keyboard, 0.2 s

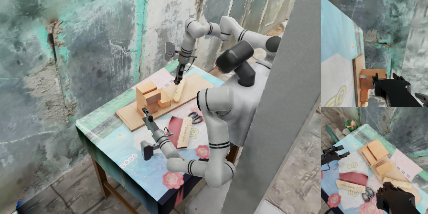R 89 832 1085, -17 98 10, 0 -10 99, 23. L -74 889 884, -47 0 88, 0 -100 0, 63. Camera 1040, 0 69 73, 100 0 0

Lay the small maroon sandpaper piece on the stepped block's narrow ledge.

R> a24 r8 s14 i1 q6 j1 x3
